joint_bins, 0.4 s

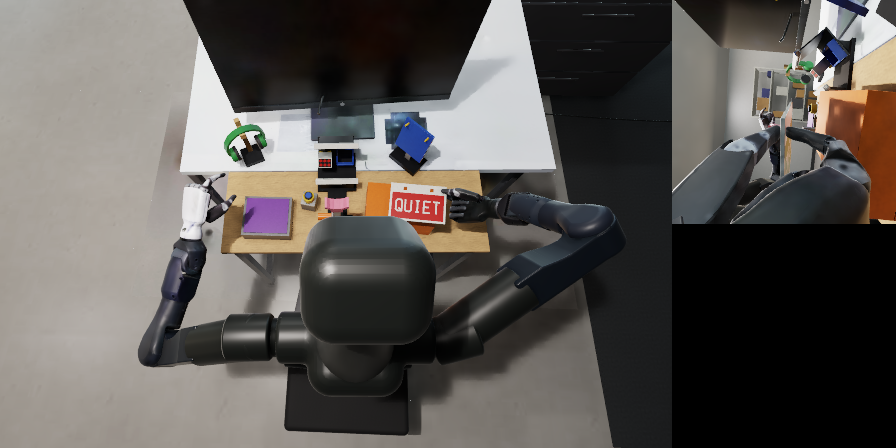R joints -92 -72 139 -1 147 20 18, 407 -273 158, 37 93 6, 9 3 -100, 4, tips 15 102 167, 16 125 181, 0 92 117, -19 97 119, -36 103 117. L joints 5 55 3 -21 10 -5 18, 388 323 245, 67 -69 -28, 58 25 77, 57, tips -5 84 166, -4 156 177, 10 97 113, 24 100 112, 41 104 109. Camera -16 19 1138, 31 1 -95, 0 -100 -1

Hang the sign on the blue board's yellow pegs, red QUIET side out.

123 124 102 85 122 61 68 0 128 128 128 128 128 128 128 128 128 128 128 128 128 128 128 128 128 128 128 128 128 128 162 128 128 128 128 128 128 128 128 128 128 128 128 128 128 128
